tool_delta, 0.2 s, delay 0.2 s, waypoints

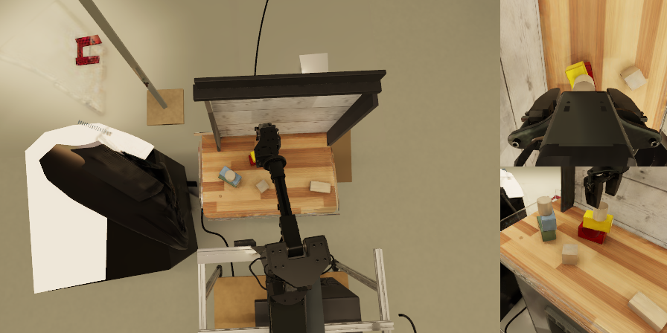R 38 798 172, 0 100 0, 4 0 -100, 51. Camera 910, 0 99 16, 100 0 0

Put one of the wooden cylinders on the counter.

R500500515501500500501
